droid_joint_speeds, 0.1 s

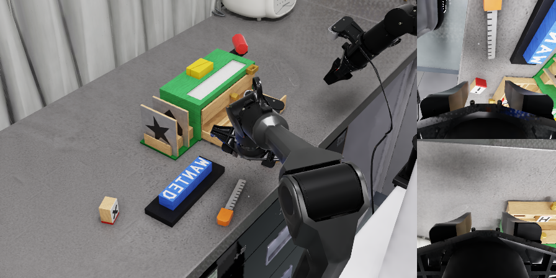R joints -3 60 -45 8 46 -12, 267 -300 117, 57 2 -82, -6 100 -1, 47. L joints -33 81 -59 -19 48 52, 253 69 105, 25 -45 -86, 95 28 13, 57. Camera -188 752 806, 49 -60 -63, -78 -63 0

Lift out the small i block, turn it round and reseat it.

[-0.16, -0.03, 0.00, 0.04, -0.01, 0.01, 0.47, -0.04, 0.61, -0.66, -0.34, 0.41, 0.65, 0.36]
